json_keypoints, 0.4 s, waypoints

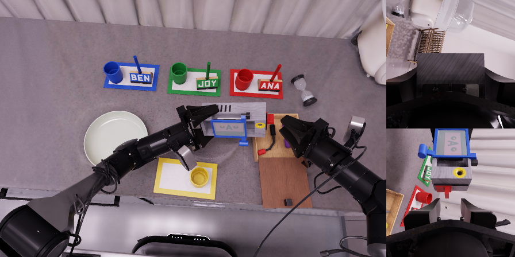R 366 -231 242, 73 60 -33, 23 23 94, 34. L 393 -72 198, 44 -89 10, 25 23 94, 70. Camera 152 -26 762, 35 1 -94, 5 -100 1
{"right": {"points": [278.5, -303.1, 281.1, 359.6, -237.0, 216.3, 372.1, -224.4, 267.5]}, "left": {"points": [340.5, 35.7, 185.3, 403.8, -61.3, 240.1, 381.7, -81.9, 155.4]}}

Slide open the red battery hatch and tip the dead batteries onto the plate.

{"right": {"points": [303.3, -286.4, 264.8, 383.7, -220.4, 199.1, 397.1, -208.2, 249.9]}, "left": {"points": [338.7, 34.8, 184.2, 396.4, -67.4, 219.4, 384.3, -78.4, 173.3]}}
